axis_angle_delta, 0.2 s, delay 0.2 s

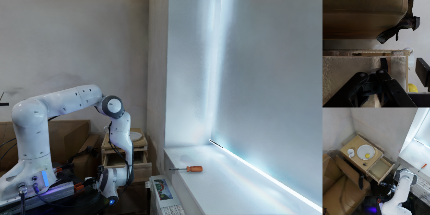R 368 107 -31, 37 93 -1, 1 1 100, 44. Camera -204 -844 553, 79 59 -13, 60 -80 2

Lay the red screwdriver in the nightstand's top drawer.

position: 0.5 -4.2 0.8; rotation: -0.95 0.00 0.32 2.4; gripper: 4.4
